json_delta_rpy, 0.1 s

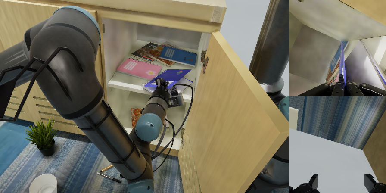R 364 -852 870, 47 -2 -88, 2 100 -1, 88. L 357 -206 508, 92 -38 -14, -27 -33 -90, 3. Camera -326 -4 1006, 77 -13 -63, -11 -99 6

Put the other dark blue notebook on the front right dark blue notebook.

{"left": {"position": {"x": -0.2, "y": -0.4, "z": -0.4}, "grip": 0.00}}
